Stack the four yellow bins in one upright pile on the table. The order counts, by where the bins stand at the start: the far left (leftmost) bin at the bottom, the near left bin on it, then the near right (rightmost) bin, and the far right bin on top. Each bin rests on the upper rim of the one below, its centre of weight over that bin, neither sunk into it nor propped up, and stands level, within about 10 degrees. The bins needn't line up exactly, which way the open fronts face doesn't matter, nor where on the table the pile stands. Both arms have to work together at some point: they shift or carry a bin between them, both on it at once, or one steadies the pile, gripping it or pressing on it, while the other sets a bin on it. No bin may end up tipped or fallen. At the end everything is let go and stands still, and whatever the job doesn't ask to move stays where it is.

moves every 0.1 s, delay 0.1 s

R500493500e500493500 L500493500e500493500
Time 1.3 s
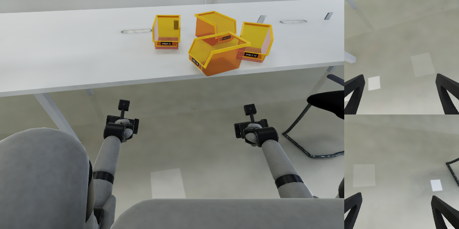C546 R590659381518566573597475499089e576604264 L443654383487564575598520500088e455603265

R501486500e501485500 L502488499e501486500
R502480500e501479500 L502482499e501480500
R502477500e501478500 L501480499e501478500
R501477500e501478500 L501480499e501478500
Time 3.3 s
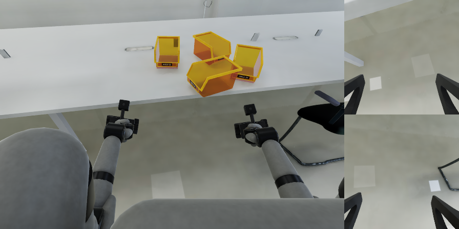C546 R592656387517566573597475500089e578602271 L445652389486564575598520501088e457602271

R502477500e500477500 L501480499e501478500
R501478500e501477500 L502479500e501478500
R501478500e501477500 L501479499e501478500
R501477500e500478500 L501479499e500478500
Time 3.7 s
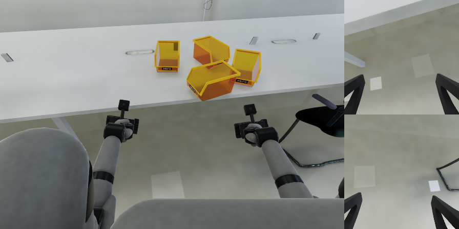C546 R590656381519566573597475498089e574602264 L443652385488564575598520499088e453601267

R501477500e500478500 L501480499e500478500
R501478500e501477500 L501480499e501478500
R501478500e501477500 L502480499e501478500
R501478500e501477500 L501480499e501478500
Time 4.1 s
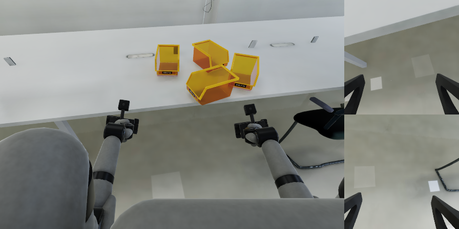C546 R590653381518566573597475499089e575599265 L442649384487564575598520500088e454598266

R501478500e501477500 L501480499e500478500
R501477500e500477500 L501480499e500478500
R502477500e500477500 L501480499e501478500
R501479500e501479500 L502481500e501480500
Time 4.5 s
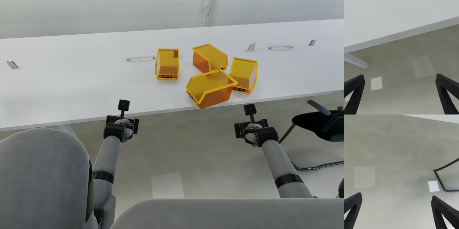C546 R590658382518566573597475498089e575605266 L443654386487564575598520500088e454604268

R501487500e501486500 L501488499e500487500
R501493500e500493500 L501495499e500493500
R501497500e500497500 Le501497500
R501498500e501498500 L502501499e501498500
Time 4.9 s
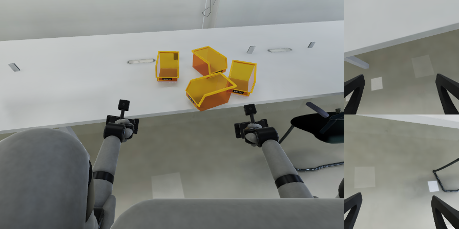C546 R590657382518566573597475499089e576602266 L443652385487564575598520500088e455602267

R501498500e501498500 L502501499e501499500
R502498500
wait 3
R501491498500500500462 L502488496500501500461
R501484495500499500462 L503477493500502500461
R505476491500497501477 L512470485501506499475
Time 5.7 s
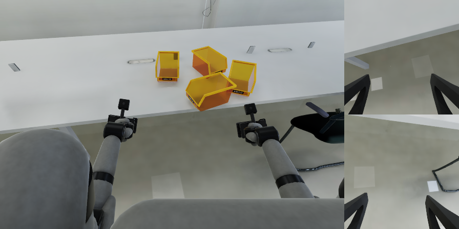C546 R590653382518565574597475499054e578602264 L444647384487564576598520499055e453603264

R510476486498496501500 L522472477501510498495
R515481483497493502500 L528485472500513498500
R514484484497491503500 L528495472499513498500
R514488483497491502500 L526497474499512498500
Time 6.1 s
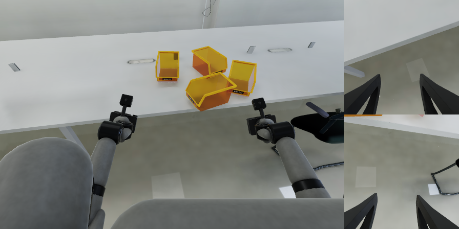C546 R596644377511566574597476507050e585601258 L454638376501562579597518484048e448603255

R514491483497491502500 L528497476500513497500
R514493483497490503500 L530498476500513497500
R515494483497491503500 L528498477500512498500
R513494484497491503500 L529497477500513498500
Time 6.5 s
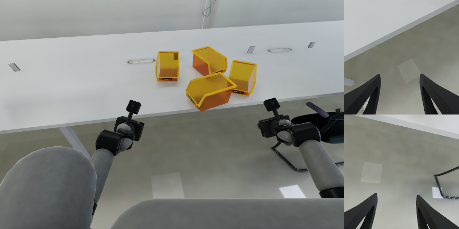C546 R603640371502569572596478518050e594597252 L465637367517561577594515468048e443603247

R511494485497490503500 L529496476501513498500
R513494486497490502500 L530496476500513497500
R513494485497490502500 L530496475499513497500
R512494485498490503500 L530493476500512498500
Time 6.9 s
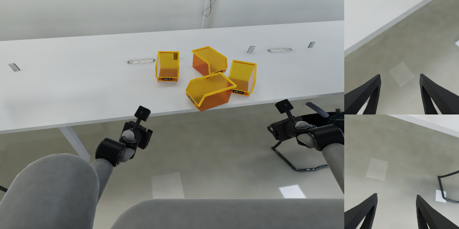C546 R609638365492571570593481530050e601593247 L476636358532560573587512452048e439601241

R513494484498490503500 L531492475501512497500
R506498489497493502500 L519496484500508498500
R508498489497494502500 L517496484499508499500e486489498
R511495486497491503500e507491492 L524492480500510498500e483486498
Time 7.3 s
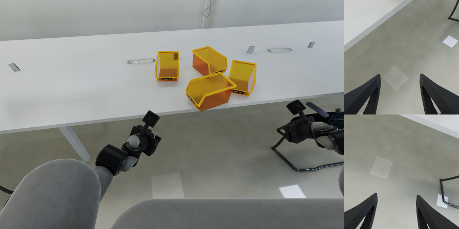C546 R613635361483572567590483540050e606589243 L486635350543559568580510441048e435598238

R518493483497491502500 L529487477501512498500
R510497489497494501500 L516492486500507499500
R507497487497494502500 L518494484499507498500
R511493484497492503500 L524491479500510498500
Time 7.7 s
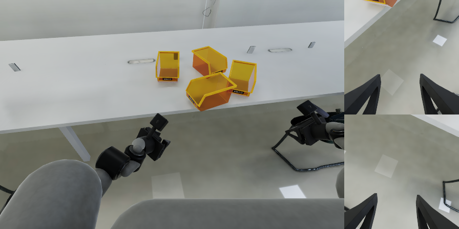C546 R618633357476573564586486549050e608585240 L494631344551558563573509432048e430594238

R518490482497492502500 L531489474500513497500e475476511
R509495489497494501500 L517494485500508499500e477477514
R506495488497493502500 L512493489501507501500
R510491484497492503500 L520489484501509499500
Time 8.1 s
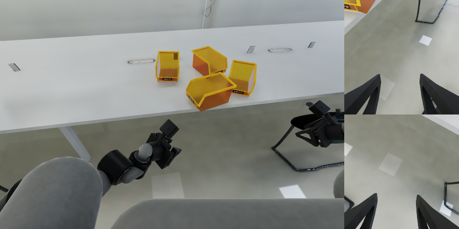C546 R624630352470575559582488557050e611582238 L504628336562556555563507423048e424588241

R518489482497492502500 L527490477500512498500
R509493489497494501500 L514491489501507500500
R507495487497494502500 L514491491501507499500
R510492484497492503500 L522491483501510498500e495486514
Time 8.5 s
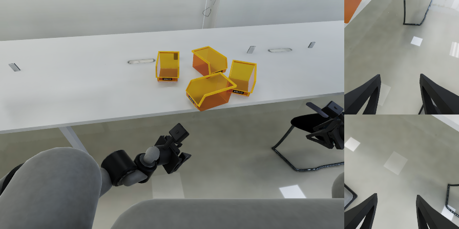C546 R629627347464576554577490563050e613579237 L513626329570555547553504415048e420582247

R518490482496492502500 L528491477500512498500e496486515
R509494488497494501500 L512493491501507500500
R508494488497494501500 L512494492501507500500
R511493484497491502500 L522494483501510499500
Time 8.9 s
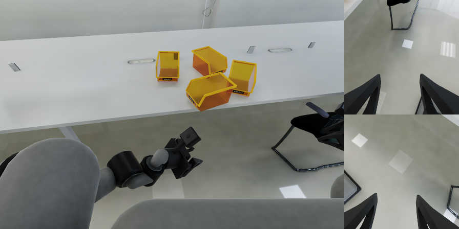C546 R635624342460577549571493570050e614577237 L521623322577553537542503409048e419579251

R518489483497491502500 L528492477500512498500e502492517
R509492489497494502500 L517492488500507499500e499487519
R506493491498495501500 L511492496502506500500
R507491491498494501500 L514493493501506499500
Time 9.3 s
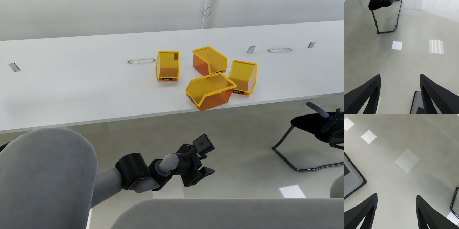C546 R640622337455578543565496576050e616574238 L529621315581552527530503405048e420577256

R510491490498495501500 L518494487499507498500e503495513
R507491492498495502500 L514495490500506499500e502490516
R504491495499495501500e506487502 L508494498502504500500
R504493496499496501500e506486502 L507493499501502499500
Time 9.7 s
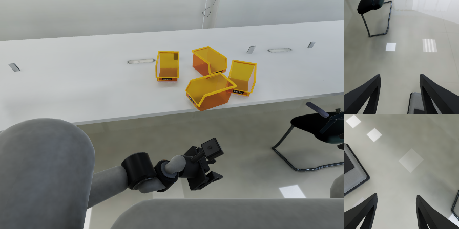C546 R644620334452578539561498579050e617572239 L535620310584551519521501402048e420575260

R503496495498497500500 L508496495500502499500
R504498493 L507497495500503499500e501490513
R501499493498497501500 L506497497e501486516
R502497493499497501500 L504495501501502500500
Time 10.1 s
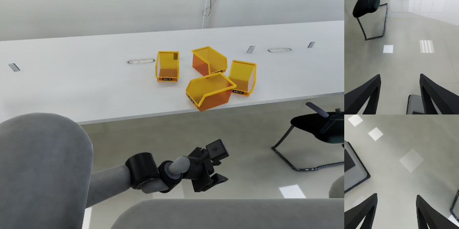C546 R645619333452579537559498581050e618569239 L538620307585550515517499402048e421574262

R503496494499497501500e505488501 L506494500
R500496495499497502500e505487501 L506497496
R502498497 L503498498e501493508
R501498499 L501499500e500492508
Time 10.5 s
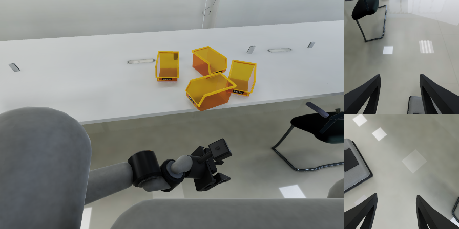C546 R646618332449579535557500582050e619567240 L540619306586550514516500401048e421573265

L500497503
L501497503
L501497502
L501498501
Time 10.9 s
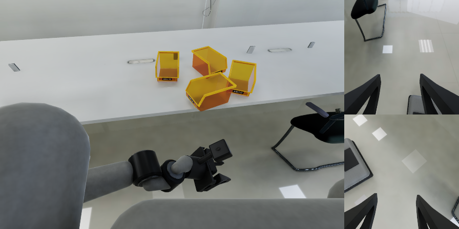C546 R646618332449579535557500582050e620566240 L540618307586550514516500401048e421571266

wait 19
B505499501
B510499503
B514498504
B518497503
B519497504
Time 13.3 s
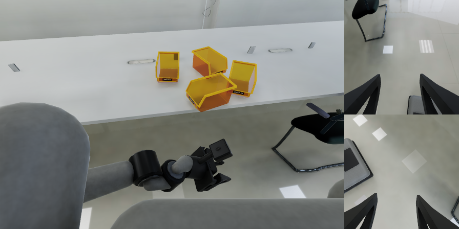C546 R644618336449579535557500582050e617567244 L537619311586550514516500401048e419571272

L500498500 B519496504
B519497504
B519496505
B519497505
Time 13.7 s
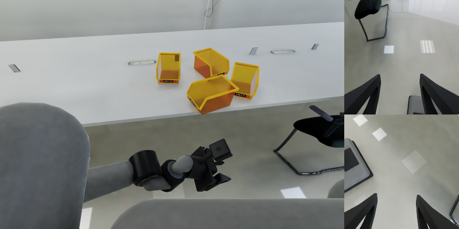C546 R649618337449579535556500583050e623566244 L543618311586550515517500401048e425571270

B519497505
B519497504
B519496504
B519496504
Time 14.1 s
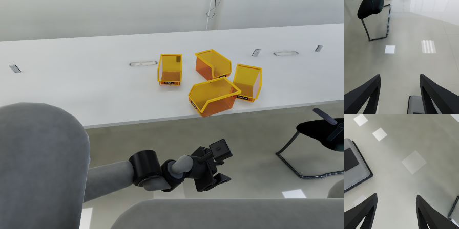C545 R647618336449579535557500582050e620566244 L540618311586550514516500401048e422571270

B519496504
B519497504
B519497505
B519497505
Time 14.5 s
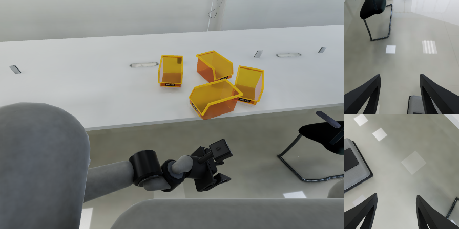C546 R646617336449579535557500582050e619565244 L540617311586550514516500401048e421570271

B518496505
B519496504
B519496504
B519497504
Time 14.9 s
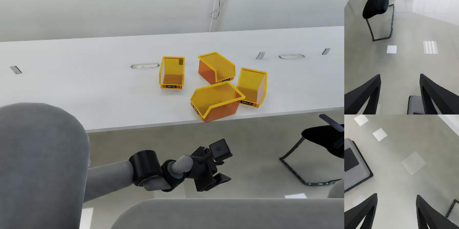C546 R647624331449579535557500582050e620572239 L540624306586550514516500401048e422577265

B519497504
B519497505
B519497505
B519496504
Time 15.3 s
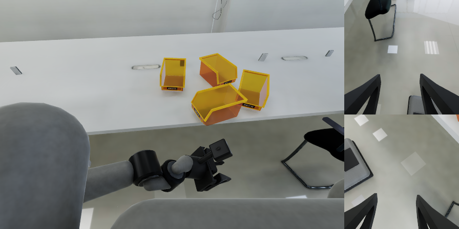C546 R649621334449579535557500582050e622569242 L542621309586550514516500401048e424574268

B519496504
B519496504
B519496504
B519497505
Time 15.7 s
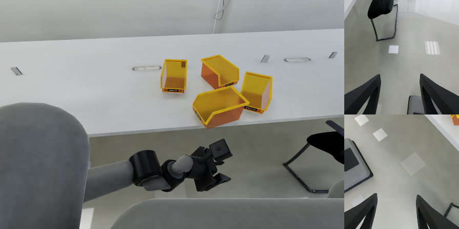C546 R648619338449579535557500582050e621568246 L541620314586550514516500401048e423573273

B519497505
B518497504
B518497504
B519496504
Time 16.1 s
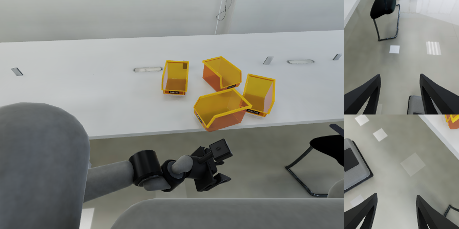C546 R646618332449579535557500582050e620567240 L540619307586550514516500401048e422572266

B519496504
B519496505
B519496505
B519497504
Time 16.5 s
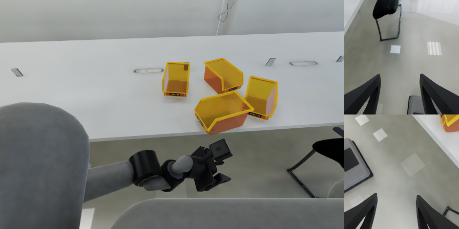C545 R646621335449579535556500583050e620569242 L539621309586550515517500401048e422574268

B519497504
B519497504
B519497504
B519496505
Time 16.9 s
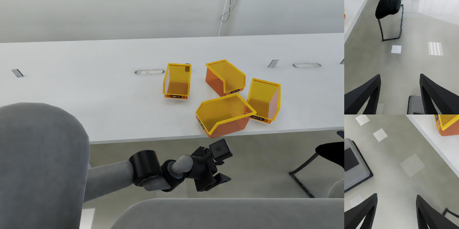C546 R646621334449579535556500583050e620570242 L540622309586550515517500401048e422575267

B519496505
B519496505
B519496504
B519497504
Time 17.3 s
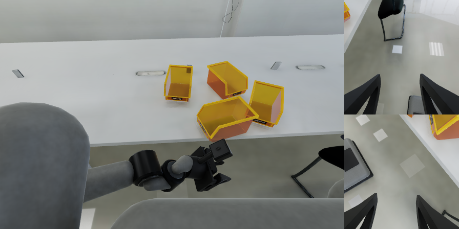C546 R647620332449579535556500583050e621568240 L540620307586550515517500401048e422573266

B519497504
B519497504
B519497504
B519496505
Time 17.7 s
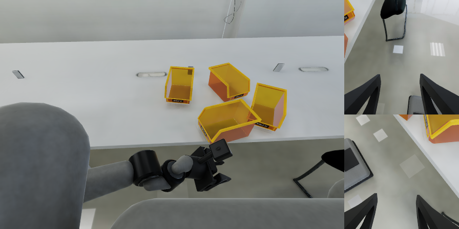C546 R647618336449579534556500583050e621566244 L540618309585550515518500402048e423571267

B519496505
B519496505
B518496504
B518497504
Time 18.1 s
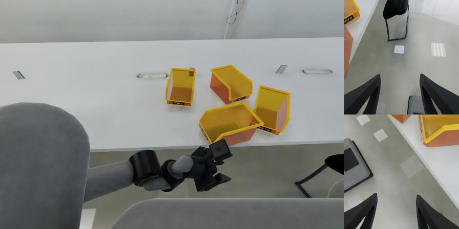C546 R649620331450579536557500582050e621568239 L542620307586550514515500401048e423573268

B518497504
B519497504
B519497504
B519496505
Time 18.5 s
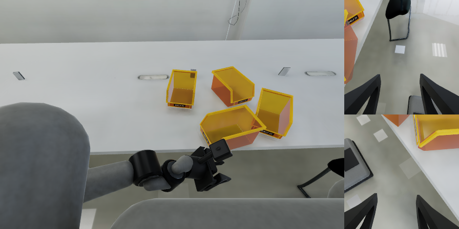C545 R647618332449579535557500582050e619566241 L540618308586550514516500401048e422571268

B519496505
B519496505
B519497504
B519497504
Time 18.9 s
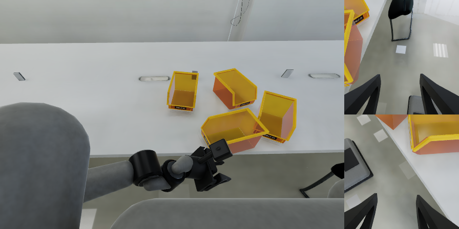C546 R647617333449579535556500583050e621566241 L540618308586550515517500401048e422571266

B519497504
B519497504
B519497504
B519497505
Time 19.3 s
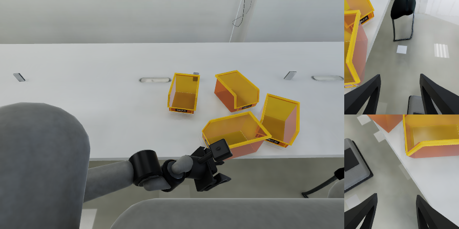C547 R647622332449579535557500582050e620570240 L541622307586550514516500401048e422575267

B519497505
B519497505
B519497504
B519497504
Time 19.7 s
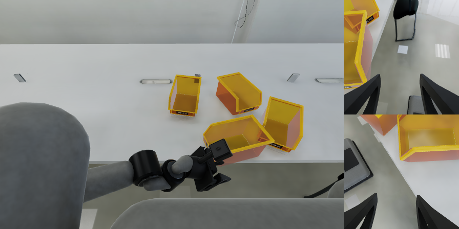C545 R647617334449579535556500583050e620566242 L540618309586550515517500401048e422571268

B519497504
B519497504
B519497505
B519497505
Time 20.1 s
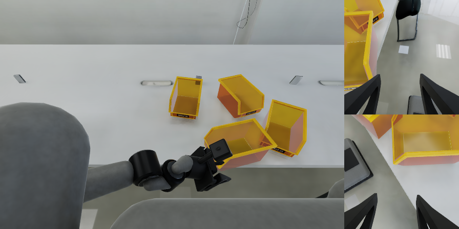C546 R645618337449579535556500583050e620567245 L539619311586550515517500402048e421572269

B519497505
B518497504
B519497504
B519498504
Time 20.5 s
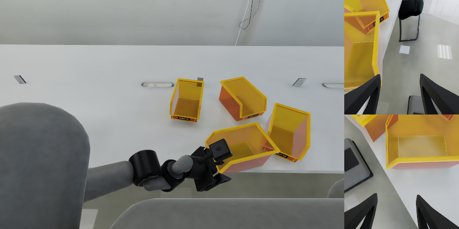C546 R645621337448579534555500584050e621569245 L539621310585550517519500402048e422574266

B519498504
B519498505
B519498505
B519498504
